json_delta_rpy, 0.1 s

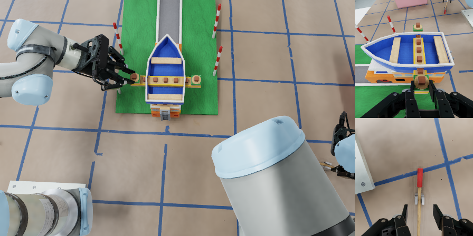R 222 -548 70, 0 0 -100, 96 -29 0, 50. L 427 113 189, 12 -70 -71, -99 -2 -14, 31. Camera -4 -44 900, 39 1 -92, 5 -100 1

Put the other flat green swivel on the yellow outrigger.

{"right": {"grip": 0.58}, "left": {"position": {"x": 0.1, "y": 0.0, "z": -1.1}, "grip": 0.00}}
